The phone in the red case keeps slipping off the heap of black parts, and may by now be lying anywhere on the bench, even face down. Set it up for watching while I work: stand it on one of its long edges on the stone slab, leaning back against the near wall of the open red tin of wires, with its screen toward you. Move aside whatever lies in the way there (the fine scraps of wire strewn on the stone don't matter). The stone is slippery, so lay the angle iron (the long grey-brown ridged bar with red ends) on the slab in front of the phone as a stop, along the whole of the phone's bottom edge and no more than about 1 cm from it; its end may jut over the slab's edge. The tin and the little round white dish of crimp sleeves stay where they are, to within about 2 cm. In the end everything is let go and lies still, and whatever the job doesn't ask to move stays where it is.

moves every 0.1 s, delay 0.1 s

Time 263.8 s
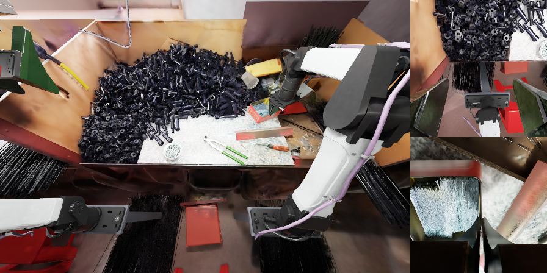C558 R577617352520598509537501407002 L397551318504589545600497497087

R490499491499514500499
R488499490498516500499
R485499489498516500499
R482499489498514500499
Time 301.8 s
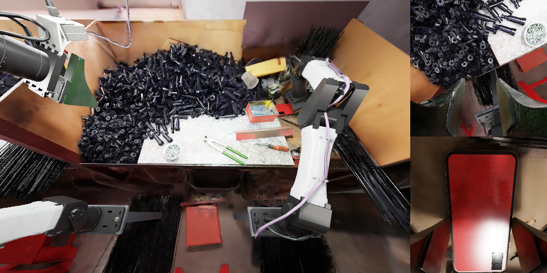C558 R616628374552585505513498401079 L427560318526584549582508443042

R497408503516500495490 L559503517524532504500
R493409500515500495490 L558502516526532504500
R486417497514501496490 L558500517527530505500
R480427490511501498490 L558499517529529504500
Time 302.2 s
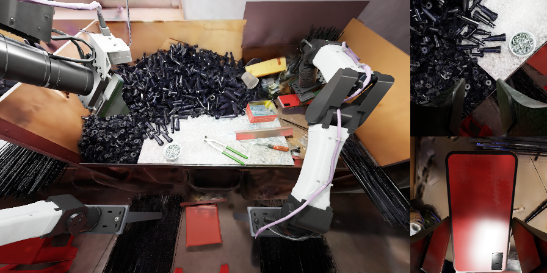C558 R614610374554583513513507401079 L447566318540577549556521420042

R473438482507502500490 L558497517530527504500
R470443479505502500490 L558498517531525503500
R467449476504502501490 L558497517531524503500
R466453474503502502490 L558498517532522502500
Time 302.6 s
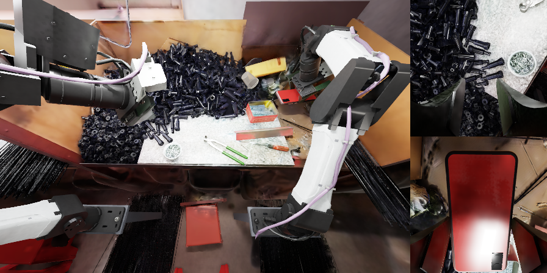C558 R606603370552584513513507401079 L462569318551569551533539414042

R466455472503502502490 L558499518531521502500
R466457471503502503490 L558501516531519502500
R465459470503502503490 L559498515532518501500
R465461470503502504490 L558497513533518501500
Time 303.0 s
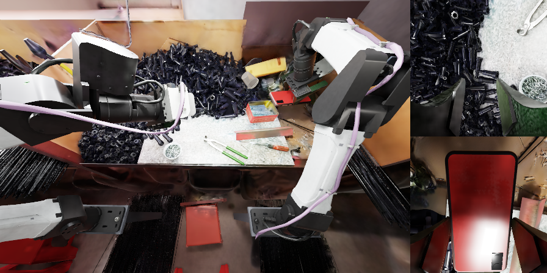C558 R592599361549587508513502401079 L482575319562558552507562422042

R465463470503502504490 L558495512533517500500
R465465469503501504490 L557493511534516499500
R464467467502501504490 L558492510534516499500
R464468467502501505490 L558492508535515499500
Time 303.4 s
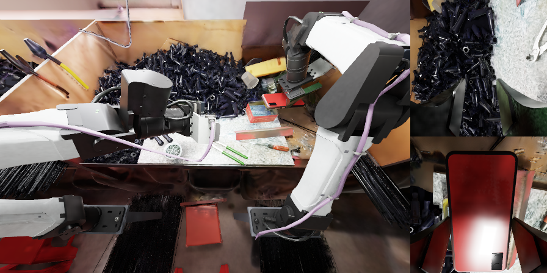C558 R580596354545589506514499401079 L499579320571548552490580440042

R464469467502501505490 L558492507535515498500
R465471466502501505490 L559492504536514498500
R467472467502501505490 L559492504536513497500
R470473468502501505490 L560490503536513496500
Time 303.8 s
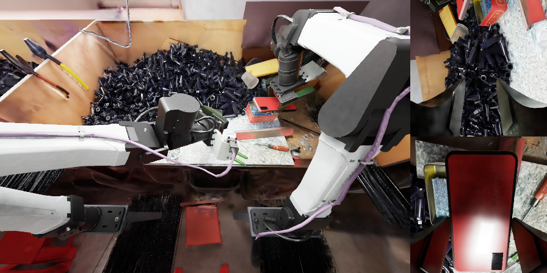C558 R570595347541591504515498401079 L514585320578539550479590463042

R478474474502501504490 L556483507532510494500
R485475478502501503490 L551474510527507492500
R492477483503502502490 L539469510520504490500
R496478485503502501490 L530471509514502491500
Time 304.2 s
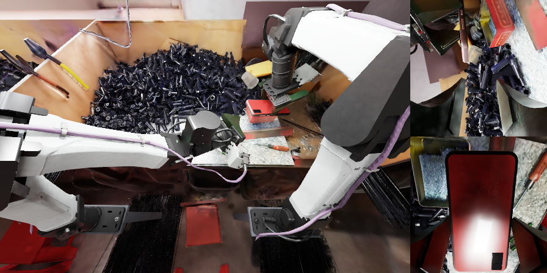C558 R562594342538593503516497401079 L530590321583528549474596489042

R499477487503501501490 L520477506510501493500
R500476489503501501490 L516482504507501494500
R500476489503501501490 L511486502505500495500
R500476489504500501490 L509488501505500495500
